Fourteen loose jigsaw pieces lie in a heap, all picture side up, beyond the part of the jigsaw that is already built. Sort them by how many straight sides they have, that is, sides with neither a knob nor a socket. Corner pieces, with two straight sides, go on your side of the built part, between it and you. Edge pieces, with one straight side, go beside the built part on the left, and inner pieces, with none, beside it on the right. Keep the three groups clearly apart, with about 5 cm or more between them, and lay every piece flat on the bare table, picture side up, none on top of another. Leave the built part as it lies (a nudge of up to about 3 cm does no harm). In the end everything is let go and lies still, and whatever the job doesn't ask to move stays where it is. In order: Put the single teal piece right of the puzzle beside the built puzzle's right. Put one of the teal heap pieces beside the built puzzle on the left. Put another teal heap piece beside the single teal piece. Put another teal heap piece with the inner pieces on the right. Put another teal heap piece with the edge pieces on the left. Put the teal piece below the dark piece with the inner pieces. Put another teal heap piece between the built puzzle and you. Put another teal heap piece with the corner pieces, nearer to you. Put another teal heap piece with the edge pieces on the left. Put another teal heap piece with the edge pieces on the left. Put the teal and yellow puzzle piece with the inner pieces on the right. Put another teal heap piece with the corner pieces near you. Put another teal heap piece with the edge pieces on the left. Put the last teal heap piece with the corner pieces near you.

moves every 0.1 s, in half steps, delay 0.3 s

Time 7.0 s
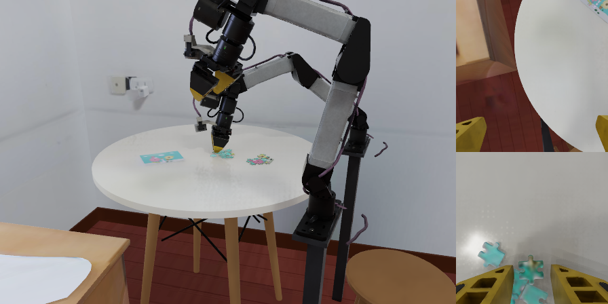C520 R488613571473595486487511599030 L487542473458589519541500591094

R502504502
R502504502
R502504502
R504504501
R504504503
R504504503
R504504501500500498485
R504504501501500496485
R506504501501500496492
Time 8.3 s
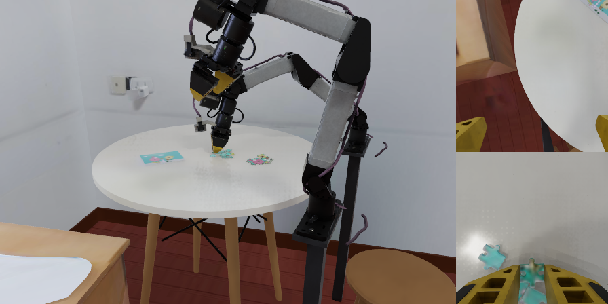C520 R487613571472595486487511599019 L487542473458589519541500591094

R504502501
hold
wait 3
R494454499498500510500
R488406500497500520500
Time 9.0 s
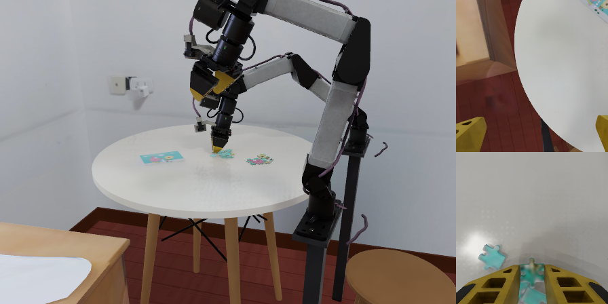C520 R487613571472595486487511599019 L487542473458589519541500591094

R488408498497500520500
R488412498497500518500
R482416499498500522500
R480422499498500522500
R478422498498500522500
R478422498498500522500
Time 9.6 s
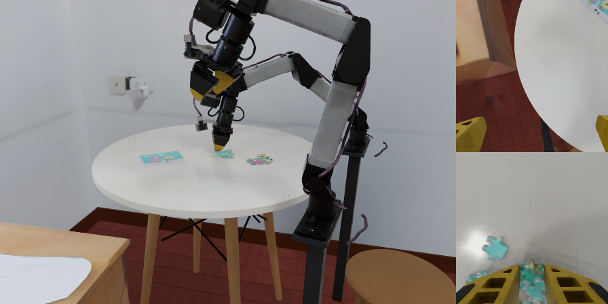C520 R489612571474596486487511598019 L487542473458589519541500591094

R505422507501506520500
R536432514503510517500
R563454521504516511500
R565472525505520509500
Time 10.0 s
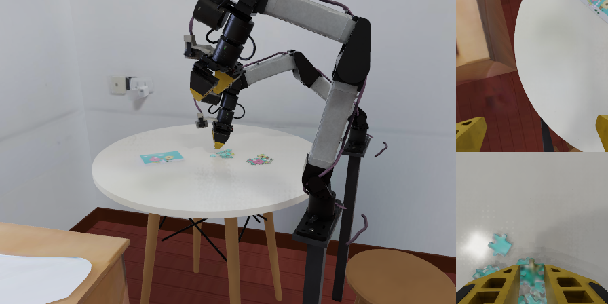C520 R489608571472595485487511598019 L487542473458589519541500591094

R561486524507522509500
R558492526507524509500
R560490526507524509500
R561486524506524511500
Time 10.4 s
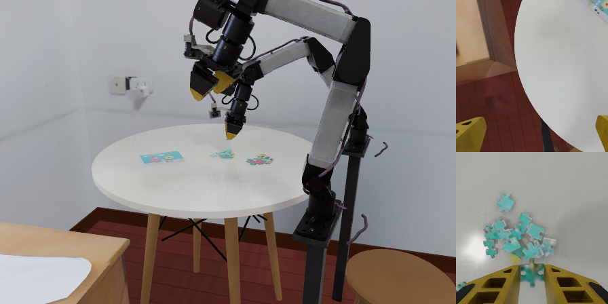C520 R504601574470595488491509599019 L487542473458589519541500591094

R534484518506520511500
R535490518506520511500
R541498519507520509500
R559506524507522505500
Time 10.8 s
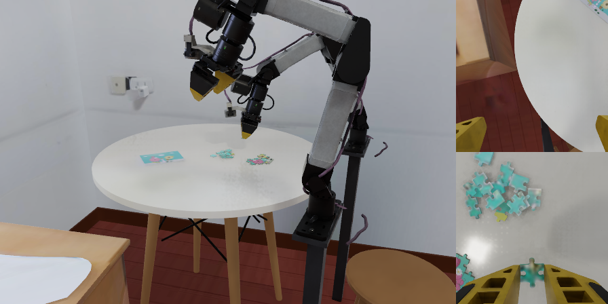C520 R516601577469595493499507600019 L487542473458589519541500591094

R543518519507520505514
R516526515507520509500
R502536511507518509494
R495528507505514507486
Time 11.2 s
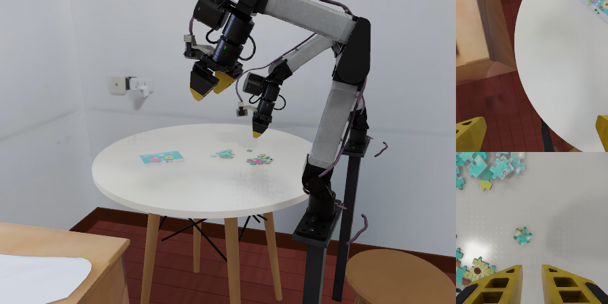C520 R527602580469595499507504600021 L487542473458589519541500591094

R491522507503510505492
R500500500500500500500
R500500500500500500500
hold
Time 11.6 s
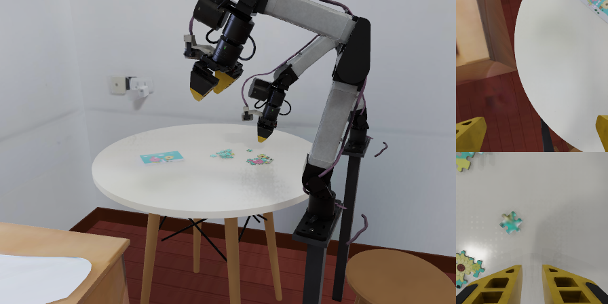C520 R529606581468595501511502599016 L487542473458589519541500591094

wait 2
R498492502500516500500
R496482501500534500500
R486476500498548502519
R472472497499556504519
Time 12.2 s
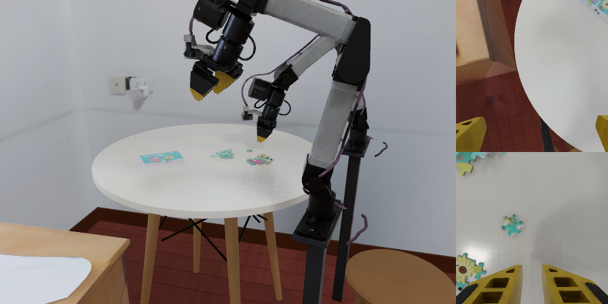C520 R529606581468595501511503599016 L487542473458589519541500591094

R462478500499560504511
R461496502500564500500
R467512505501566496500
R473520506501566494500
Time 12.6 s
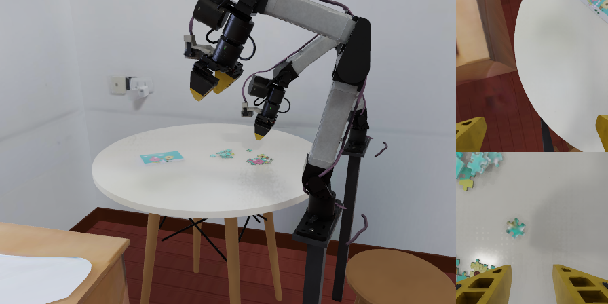C520 R527602579467594505528505596034 L487542473458589519541500591094

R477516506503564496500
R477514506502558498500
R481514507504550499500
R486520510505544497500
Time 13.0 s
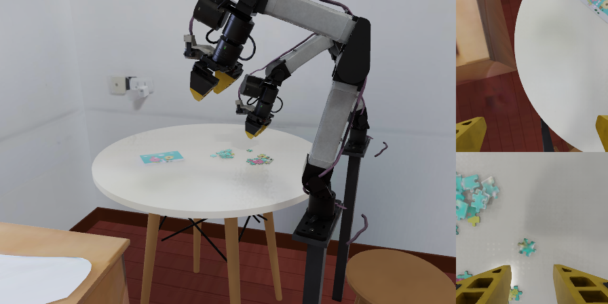C520 R521602578470594513556507582034 L487542473458589519541500591094

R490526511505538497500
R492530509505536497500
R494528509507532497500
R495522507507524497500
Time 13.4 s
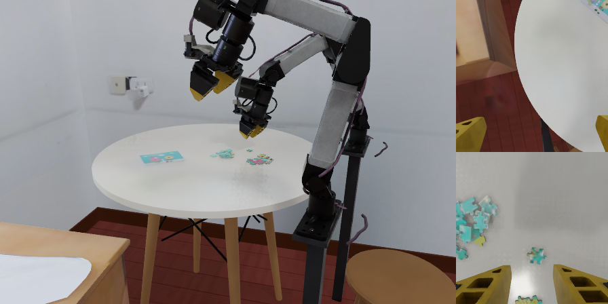C520 R518602578472594517570508571034 L487542473458589519541500591094

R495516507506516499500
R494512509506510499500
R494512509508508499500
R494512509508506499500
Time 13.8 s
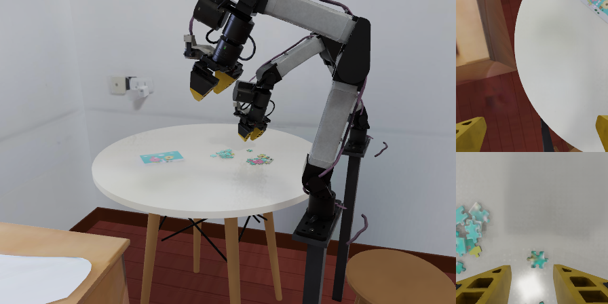C520 R518604578475595519578508562034 L487542473458589519541500591094

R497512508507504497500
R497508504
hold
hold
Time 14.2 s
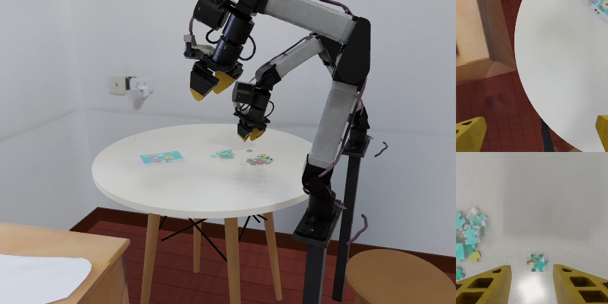C520 R518605579476595522580507560034 L487542473458589519541500591094

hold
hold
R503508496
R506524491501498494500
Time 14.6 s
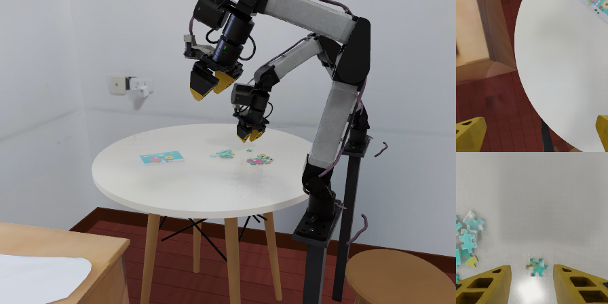C520 R517606579477594524580505559034 L487542473458589519541500591094

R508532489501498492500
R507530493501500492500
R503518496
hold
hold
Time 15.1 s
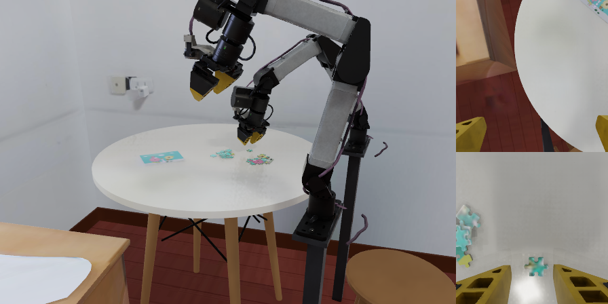C520 R518609578479595524580502560034 L487542473458589519541500591094

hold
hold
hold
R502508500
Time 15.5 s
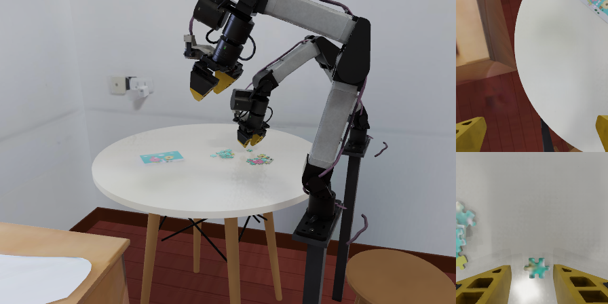C520 R518610577480595524580502560034 L487542473458589519541500591094

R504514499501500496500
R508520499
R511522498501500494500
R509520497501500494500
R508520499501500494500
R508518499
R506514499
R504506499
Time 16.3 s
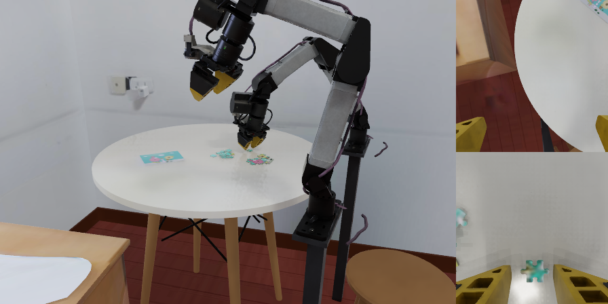C520 R519612577482595525580500560034 L487542473458589519541500591094

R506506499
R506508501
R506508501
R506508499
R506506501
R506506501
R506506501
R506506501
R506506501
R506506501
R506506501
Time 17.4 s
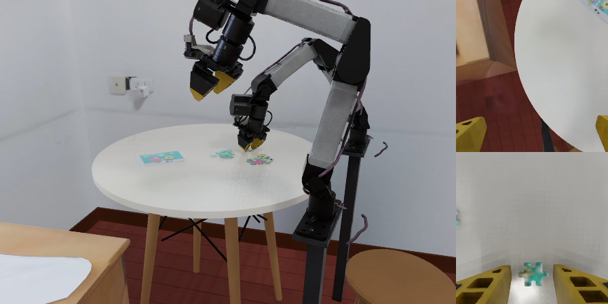C520 R519614577483595525580499559034 L487542473458589519541500591094

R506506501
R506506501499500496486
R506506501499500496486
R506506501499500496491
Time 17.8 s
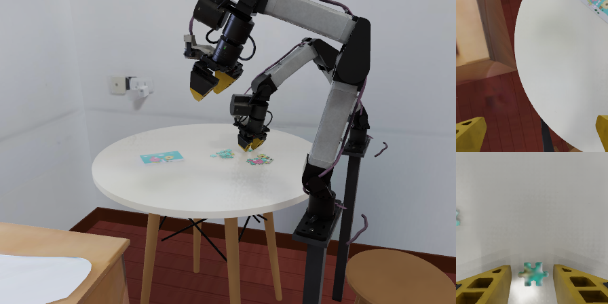C520 R519614577483595526580499560034 L487542473458589519541500591094

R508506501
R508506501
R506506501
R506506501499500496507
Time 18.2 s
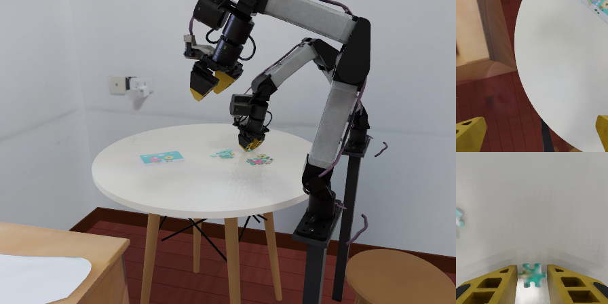C520 R518614577481595525580500560024 L487542473458589519541500591094

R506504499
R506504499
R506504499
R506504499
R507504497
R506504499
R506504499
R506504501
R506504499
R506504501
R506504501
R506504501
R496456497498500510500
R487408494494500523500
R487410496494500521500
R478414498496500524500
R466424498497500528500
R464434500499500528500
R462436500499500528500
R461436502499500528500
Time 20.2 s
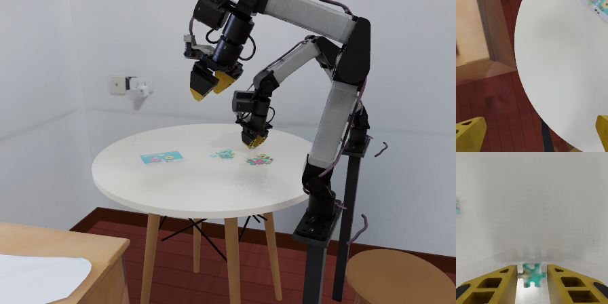C520 R522611577484596523580499560024 L487542473458589519541500591094

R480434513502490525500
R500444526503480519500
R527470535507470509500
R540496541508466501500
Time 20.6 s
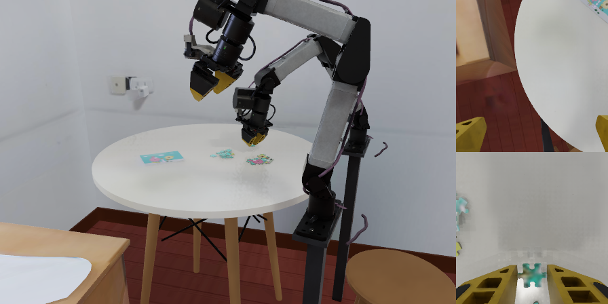C520 R520606576479595521580504560024 L487542473458589519541500591094

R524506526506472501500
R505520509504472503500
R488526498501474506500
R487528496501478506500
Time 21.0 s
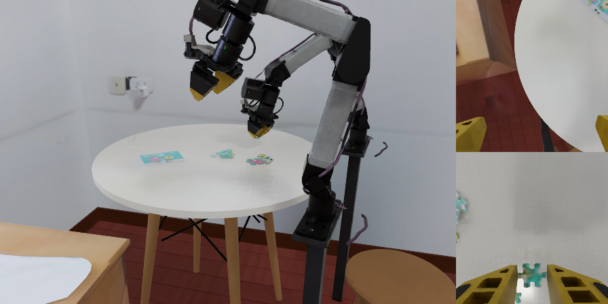C520 R528603583476595521572502570024 L487542473458589519541500591094

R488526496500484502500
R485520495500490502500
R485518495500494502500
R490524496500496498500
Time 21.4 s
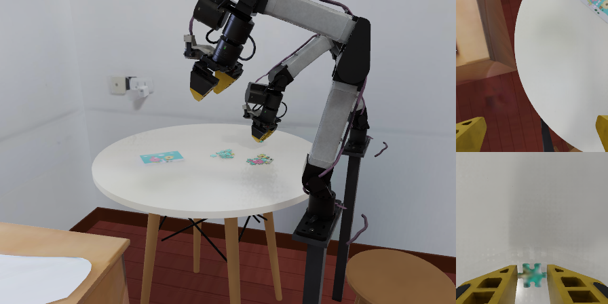C520 R529607583475595520565501576024 L487542473458589519541500591094

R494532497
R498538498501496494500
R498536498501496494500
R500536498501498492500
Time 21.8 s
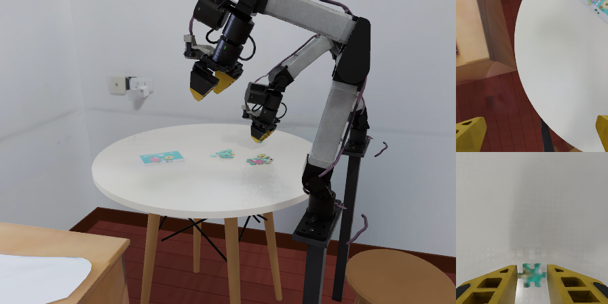C520 R528607583474595519563502577024 L487542473458589519541500591094

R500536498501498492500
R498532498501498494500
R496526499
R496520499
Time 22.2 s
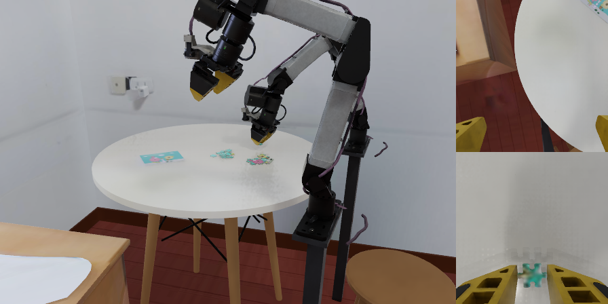C520 R529610583476595519563500578024 L487542473458589519541500591094

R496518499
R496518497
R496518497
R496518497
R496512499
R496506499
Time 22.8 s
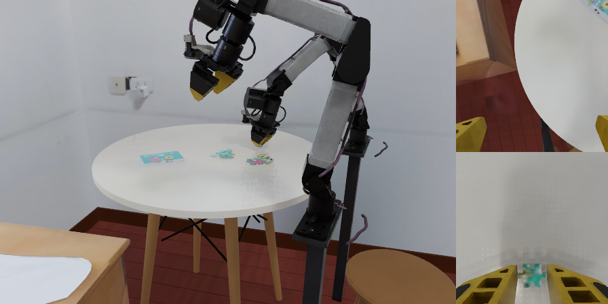C520 R529611583477595520563499578024 L487542473458589519541500591094

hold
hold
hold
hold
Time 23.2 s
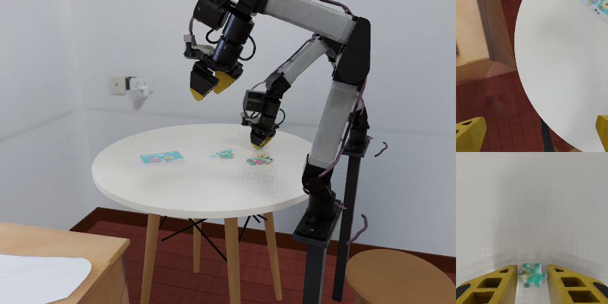C520 R529613583478595520562498578024 L487542473458589519541500591094

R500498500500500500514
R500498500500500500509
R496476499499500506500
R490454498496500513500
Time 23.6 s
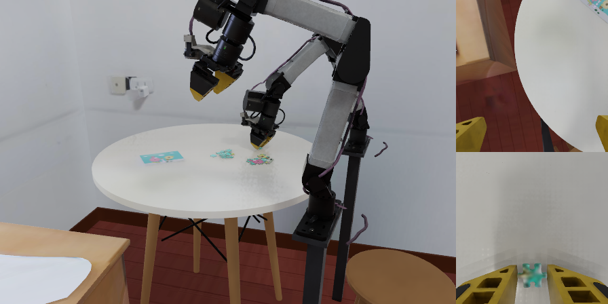C520 R528613583478595520562499578026 L487542473458589519541500591094

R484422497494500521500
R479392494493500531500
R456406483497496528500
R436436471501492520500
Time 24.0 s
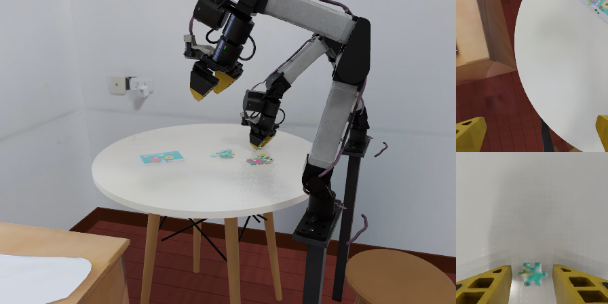C520 R528612582476595519562500578033 L487542473458589519541500591094

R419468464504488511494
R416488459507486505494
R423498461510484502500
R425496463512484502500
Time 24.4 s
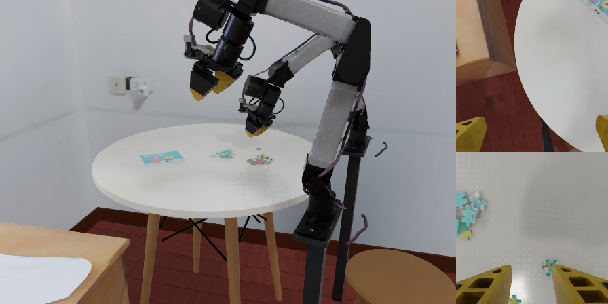C520 R521601580464592516561510579032 L487542473458589519541500591094

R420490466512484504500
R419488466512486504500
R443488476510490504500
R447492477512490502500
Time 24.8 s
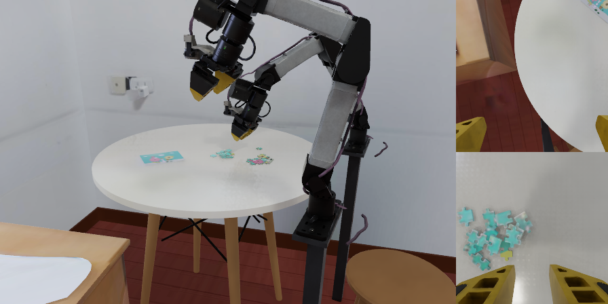C520 R505603573461591515553509584028 L487542473458589519541500591094

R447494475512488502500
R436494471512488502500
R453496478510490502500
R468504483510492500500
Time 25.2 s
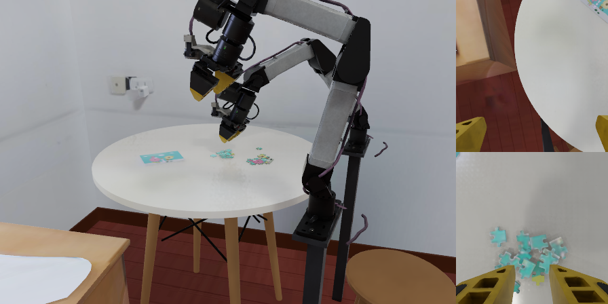C520 R496602569459590515549508587028 L487542473458589519541500591094

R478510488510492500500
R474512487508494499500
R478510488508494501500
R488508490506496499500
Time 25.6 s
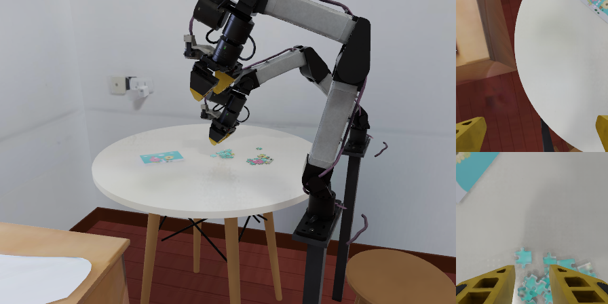C520 R487604565457589515544506590028 L487542473458589519541500591094

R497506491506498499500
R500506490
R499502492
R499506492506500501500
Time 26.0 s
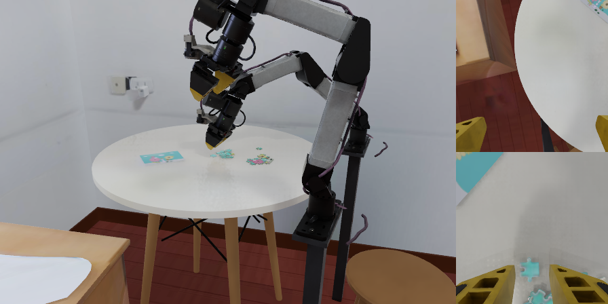C520 R485607564458590515542504591028 L487542473458589519541500591094

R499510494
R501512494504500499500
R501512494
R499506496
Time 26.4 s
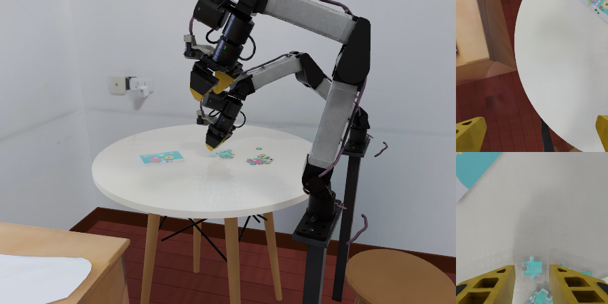C520 R485608563459590515541503591028 L487542473458589519541500591094

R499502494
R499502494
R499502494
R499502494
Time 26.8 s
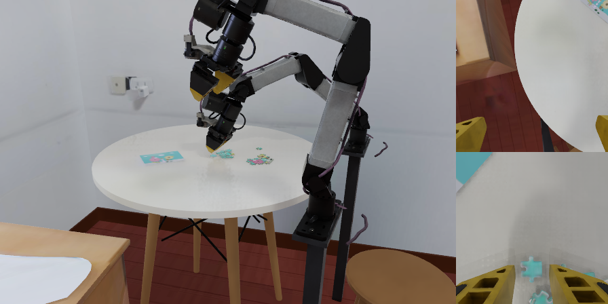C520 R485609563459590516541503591028 L487542473458589519541500591094

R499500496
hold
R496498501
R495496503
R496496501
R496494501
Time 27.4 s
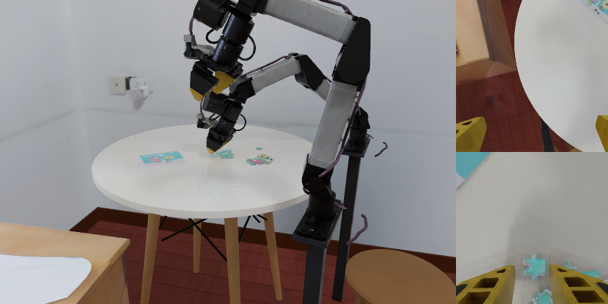C520 R486610562460590516540501591028 L487542473458589519541500591094

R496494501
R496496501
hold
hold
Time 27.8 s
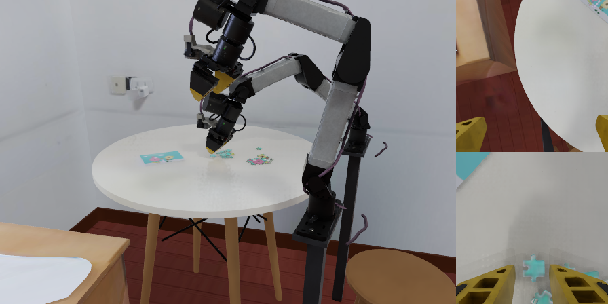C520 R486610562459590517541501591028 L487542473458589519541500591094

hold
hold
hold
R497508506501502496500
